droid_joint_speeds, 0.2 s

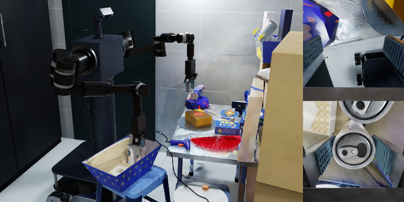R joints -14 37 -103 75 79 -126, 377 -287 -5, 7 -2 -100, 5 100 -2, 52. L joints -10 49 -83 -97 95 -38, 494 312 160, 4 -4 -100, -10 -99 4, 84. Camera 942 -1678 822, -32 88 -34, 94 34 0

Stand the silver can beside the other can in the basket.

[-0.03, -0.01, 0.00, -0.02, -0.03, -0.02, 0.00, 0.00, 0.00, 0.00, 0.00, 0.00, 0.00, 0.00]
